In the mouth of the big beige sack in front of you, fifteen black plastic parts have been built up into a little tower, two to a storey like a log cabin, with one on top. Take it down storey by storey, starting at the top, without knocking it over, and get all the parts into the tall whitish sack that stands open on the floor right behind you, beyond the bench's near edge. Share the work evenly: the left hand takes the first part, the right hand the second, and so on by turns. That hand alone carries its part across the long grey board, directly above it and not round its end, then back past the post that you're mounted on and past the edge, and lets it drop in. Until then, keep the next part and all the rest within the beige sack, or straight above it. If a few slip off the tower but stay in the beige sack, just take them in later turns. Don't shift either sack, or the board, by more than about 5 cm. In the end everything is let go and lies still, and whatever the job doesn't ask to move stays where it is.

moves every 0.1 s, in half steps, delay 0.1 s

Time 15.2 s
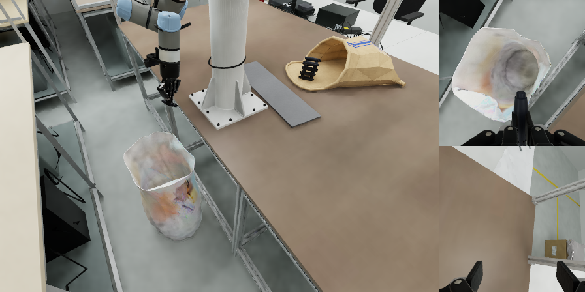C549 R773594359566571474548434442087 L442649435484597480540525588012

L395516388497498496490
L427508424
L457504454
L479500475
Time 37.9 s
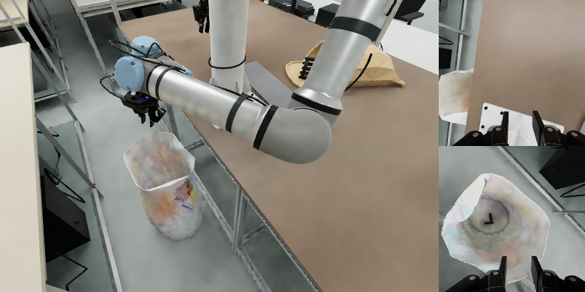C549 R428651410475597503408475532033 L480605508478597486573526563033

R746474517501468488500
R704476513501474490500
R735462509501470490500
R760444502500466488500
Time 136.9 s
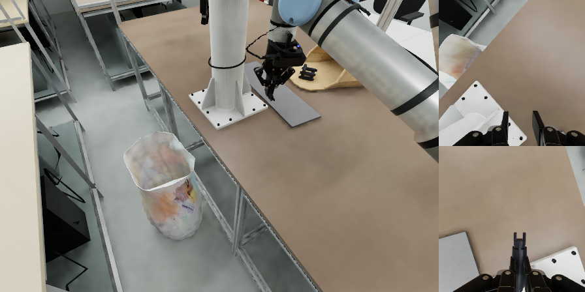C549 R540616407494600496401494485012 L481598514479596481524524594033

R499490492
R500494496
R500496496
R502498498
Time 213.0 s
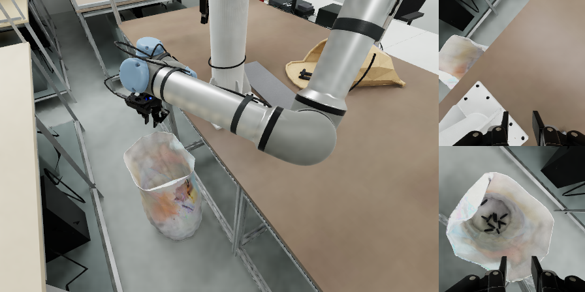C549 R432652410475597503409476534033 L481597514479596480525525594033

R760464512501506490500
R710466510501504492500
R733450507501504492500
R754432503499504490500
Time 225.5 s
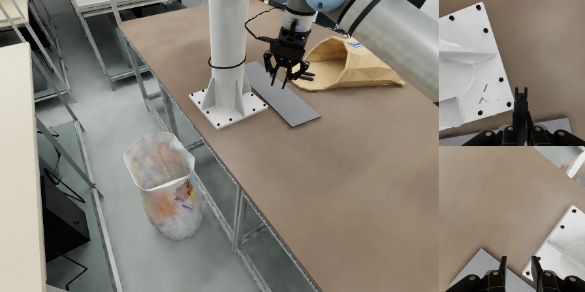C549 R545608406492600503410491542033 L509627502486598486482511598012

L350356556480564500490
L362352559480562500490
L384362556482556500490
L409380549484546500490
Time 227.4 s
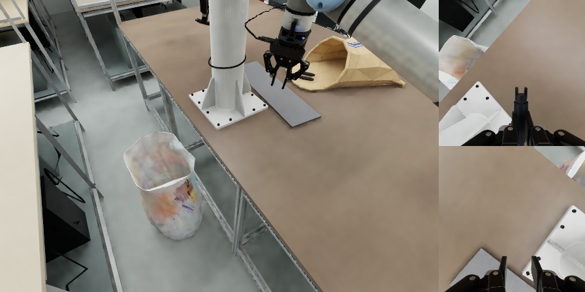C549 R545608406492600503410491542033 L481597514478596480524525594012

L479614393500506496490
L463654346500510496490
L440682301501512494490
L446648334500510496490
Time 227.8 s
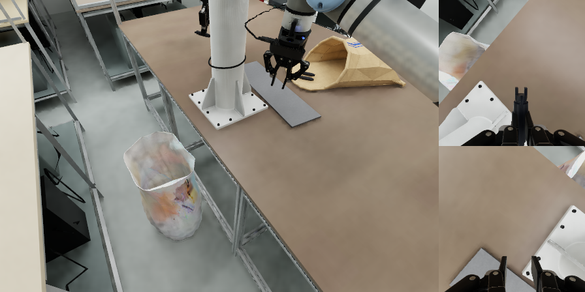C549 R545608406492600503410491542033 L479609503479596481527525593012

L422656305501510494490
L395658279499510494490
L408626319499508494490
L377628287497510494490
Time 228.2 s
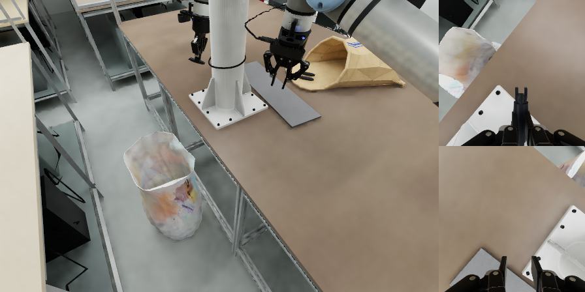C549 R545608406492600503410491542033 L471629479481596482531524592012

L403590343499508496490
L372592313497508494490
L343588289497508494490
L366568328497508494490
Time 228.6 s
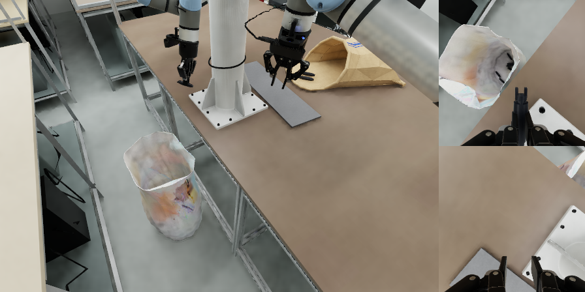C549 R545608406492600503410491542033 L458642457482597481535524590012

L344562313495508493490
L334548316495508493490
L327536319493508493490
L337524337493506493490
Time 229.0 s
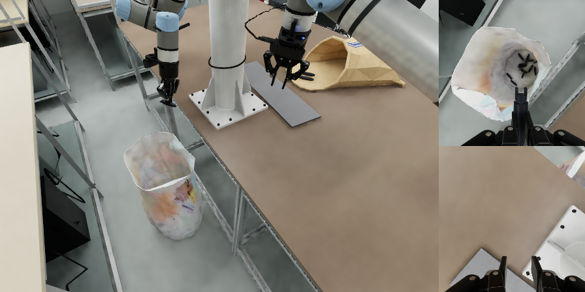C549 R545608406492600503410491542033 L440650435485597480539524589012

L369514375495504495490
L409506418
L445502453
L469502476
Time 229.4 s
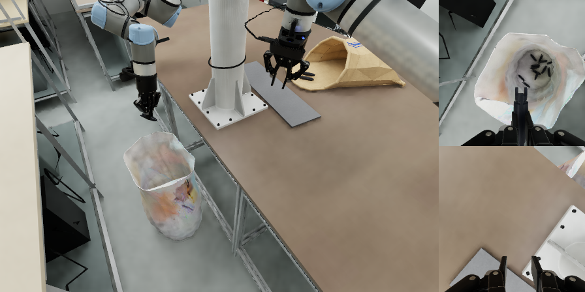C549 R545608406492600503410491542033 L425652418486597478541526587012

L483500488
L491500495
L494500497
hold
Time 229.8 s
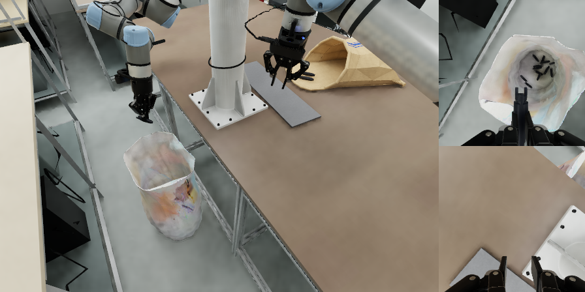C549 R545608406492600503410491542033 L422652416487597478542526587012

hold
hold
hold
hold
L502500502500500500521
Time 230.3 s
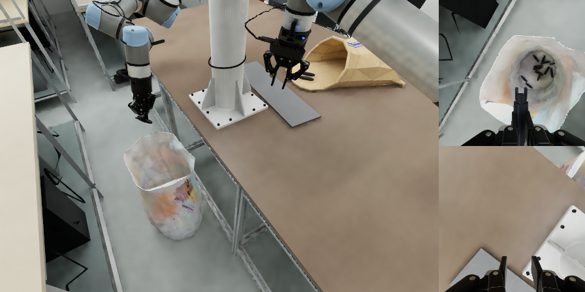C549 R545608406492600503410491542033 L421652416487597478542526587012

L502500502500500500521
L502500502500500500521
L502500502500500500521
L502502502500500500514
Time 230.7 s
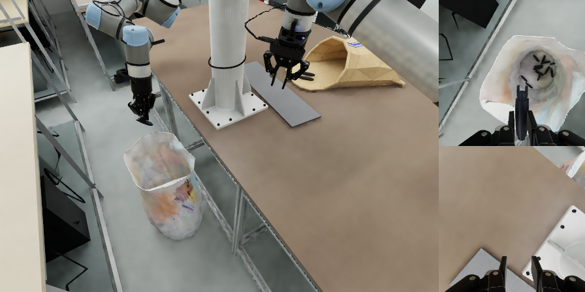C549 R545608406492600503410491542033 L421652416486597478541526587026

hold
hold
hold
hold
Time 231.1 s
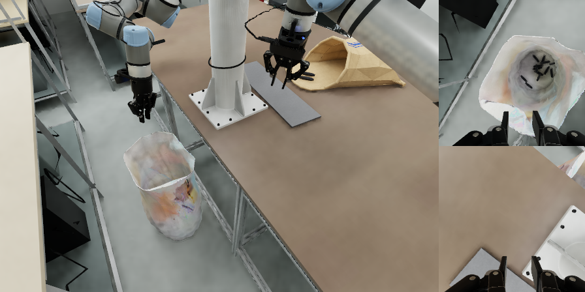C549 R545608406492600503410491542033 L422652416486597478541526587033

hold
hold
L507500507500502500500
L533498528502506500500
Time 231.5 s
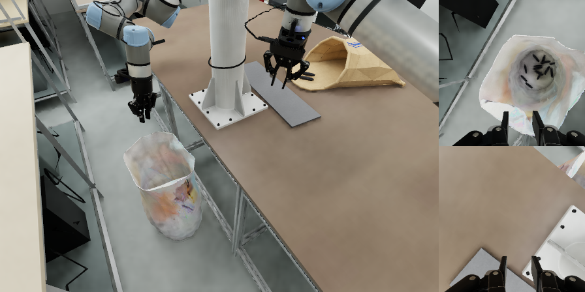C549 R545608406492600503410491542033 L422652416486597478541526587033

L569496563504512499500
L614486607504518499500
L652476652506524499500
L683456696506530499500
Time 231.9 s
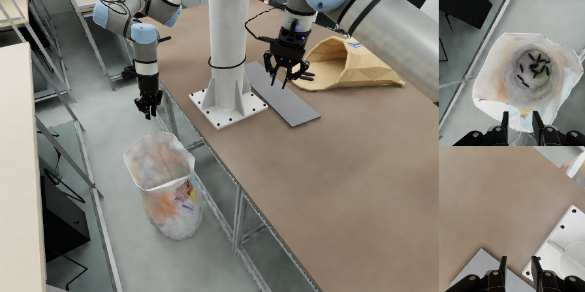C549 R545608406492600503410491542033 L429652423486597479545525586033

L649460664504524500500
L658440691504528500500
L663418716504530502500
L627428677502524500500
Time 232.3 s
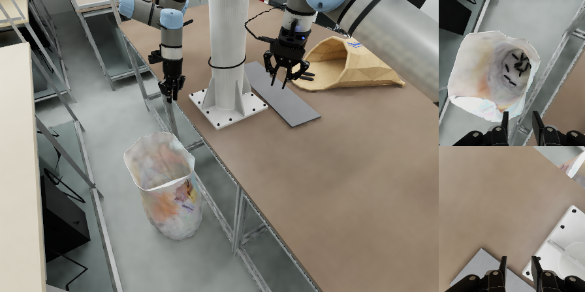C549 R545608406492600503410491542033 L449647444484597483555523580033

L634404704502528502500
L627380724502528502500
L598398680500524502500
L594376697500524502500
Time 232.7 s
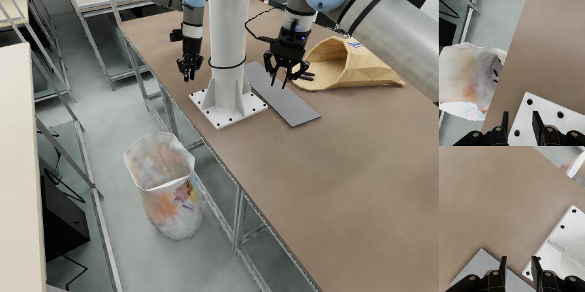C549 R545608406492600503410491542033 L465636468481597486563523574033

L582362702498526502500
L559388659498520502500
L550378661498520502500
L540378648498518502500
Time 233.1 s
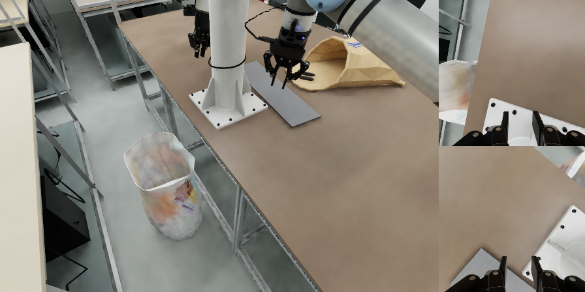C549 R545608406492600503410491542033 L476622491479597488570524567033

L532384635498518502500
L521404609498514502500
L513432574498510502500
L506460545
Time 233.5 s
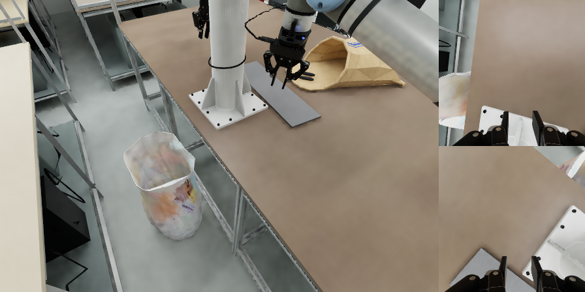C549 R545608406492600503410491542033 L480609507478597488575525562033

L503478523
L501490510
L499494506
L500496502
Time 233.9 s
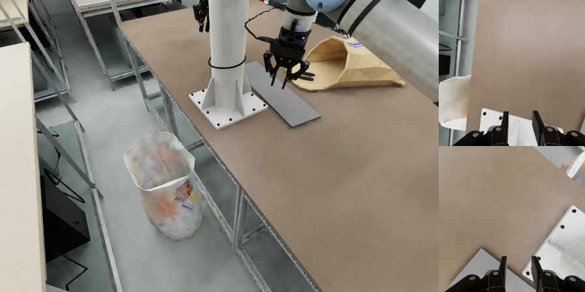C549 R545608406492600503410491542033 L480605511477597488576525560033

hold
hold
hold
R500506504500504500500
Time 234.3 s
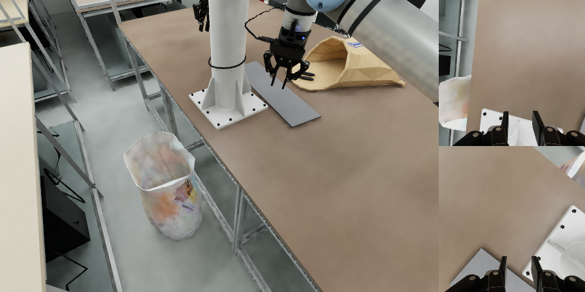C549 R545608406492600503410491542033 L480605511477597488576525560033

R500528516498514498500
R501558536497532496500
R506596565493552493500
R519628603491572493500
R538654644489590491500
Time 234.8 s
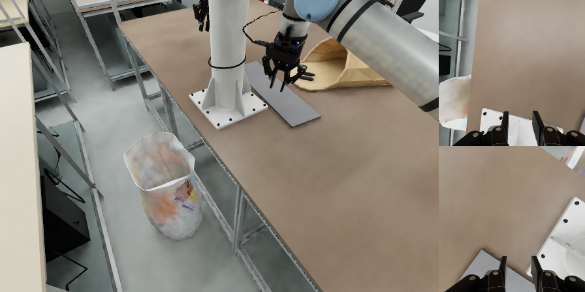C549 R546614410494600503415493552033 L480604511477597488576525560033

R567668690489606491500
R563630659491586493500
R593624693493596493500
R626612721495604493500
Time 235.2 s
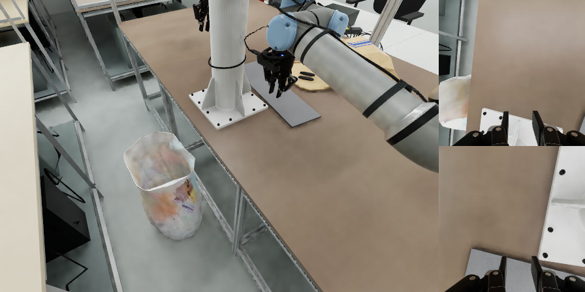C549 R551632428498600500440499580033 L480604511477597488576525560033

R608584683497584496500
R643572713499592496500
R675552731499598496500
R646534688500578498500
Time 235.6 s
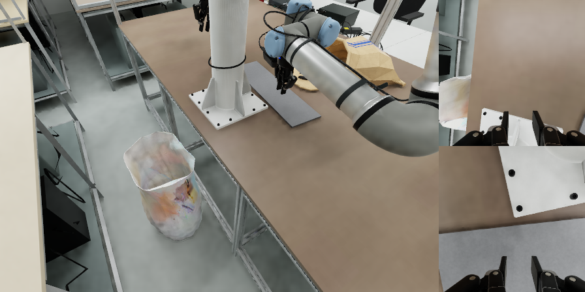C549 R565644452500600498475502597033 L480604511477597488576525560033

R674516703500584498500
R687494701502584498500
R652490658502566500500
R656476653504564500500
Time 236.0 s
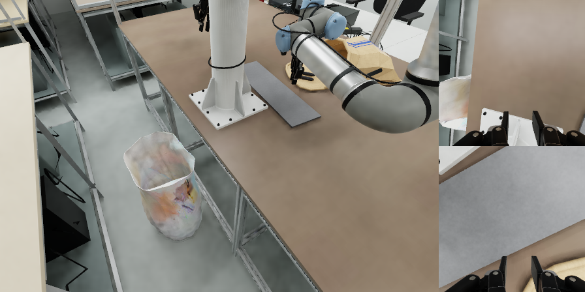C549 R585648476500600498510502599033 L480604511477597488576525560033

R641470630504556500500
R618470605504546500500
R583476575502532500500
R551484547502520500500
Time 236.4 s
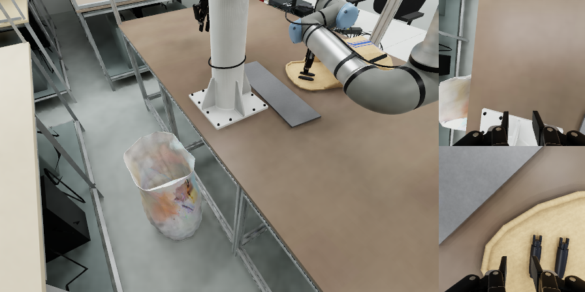C549 R602645492500600499533501594033 L480605511477597488576525560033

R527490526500510500500
R512494514
R505496507
R503498504
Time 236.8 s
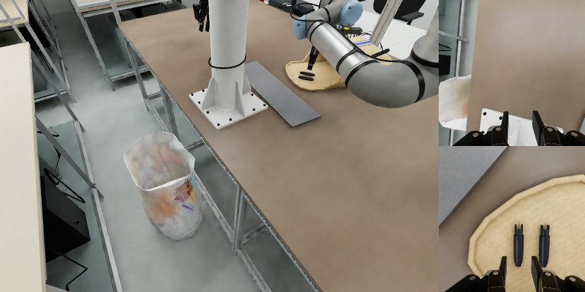C549 R607643496500600500539500592033 L480605511477597488576525560033

hold
hold
hold
hold
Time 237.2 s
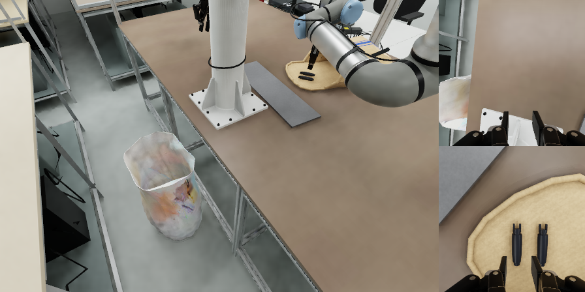C549 R607643496500600499539501592033 L480605511477597488576525560033

hold
R498512498
R498524498
R498536498
R496546498
R496550498
R496552498
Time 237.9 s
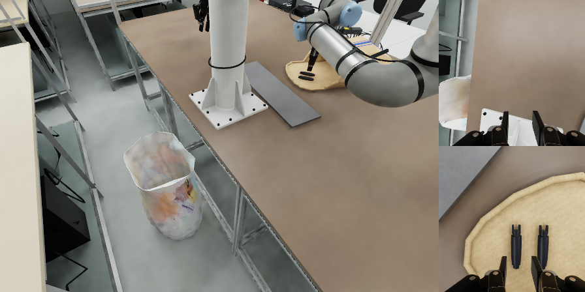C549 R607646497500600500539500592033 L480605511477597488576525560033

R496552498
R497554496
R499554496
R499548496
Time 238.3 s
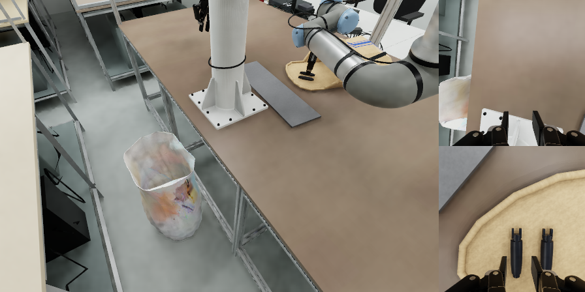C549 R607652497500600500539500592033 L480605511477597488576525560033

R499544496
R499534496
R499526496
R497518496500500500495
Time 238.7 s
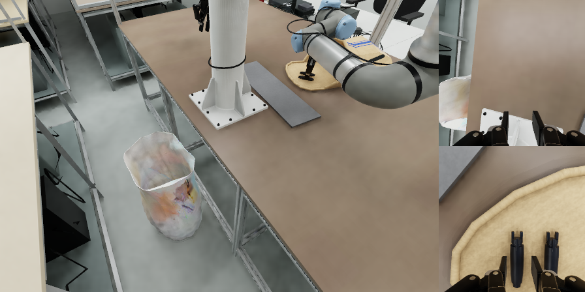C549 R607657497500600500539500592033 L480605511477597488576525560033

R497512496500500500495
R496508498500500500467
R498506498500500500467
R498504498500500500470
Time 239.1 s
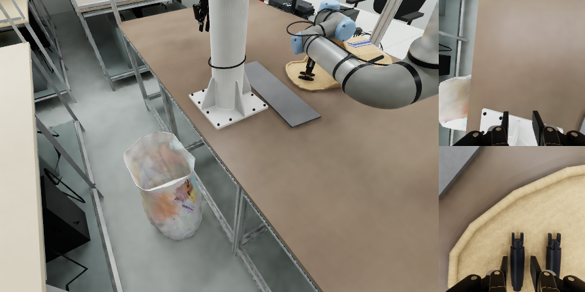C549 R607658497500600500540500592029 L480605511477597488576525560033

R498504498500500500472
R498494498500500500481
R498486498500500500489
R498474498500500500489
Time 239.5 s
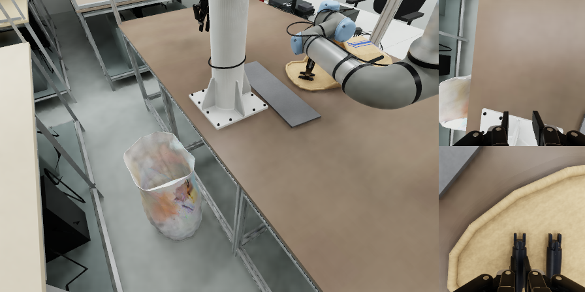C549 R607658497500600500540500592011 L480605511477597488576525560033

R500464498500500500489
R500454500
R502450500
R504452500
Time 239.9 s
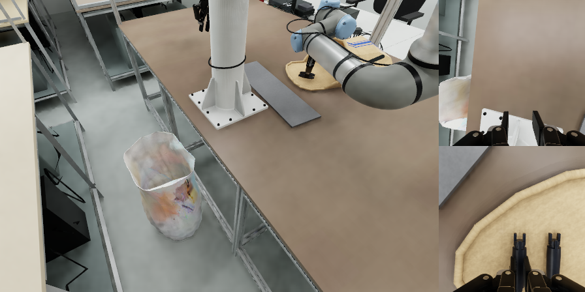C549 R606655496500600500540500592011 L480605511477597488576525560033

R504452500
R504450500
R504448502
R504446502
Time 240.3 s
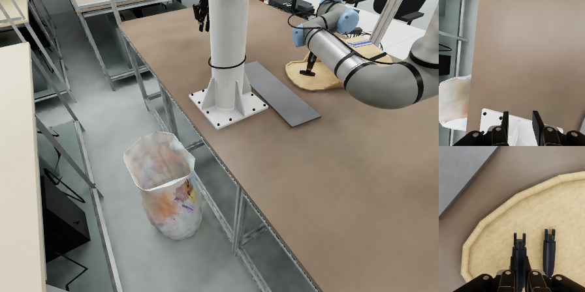C549 R606650496500600500540500592011 L480605511477597488576525560033

R504450502
R501462504
R501472504
R501482504
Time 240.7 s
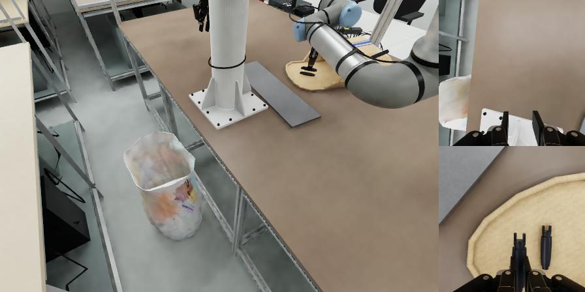C549 R607645496500600499540501592011 L480605511477597488576525560033

R501488504
R503490506
R503492506
R503492504
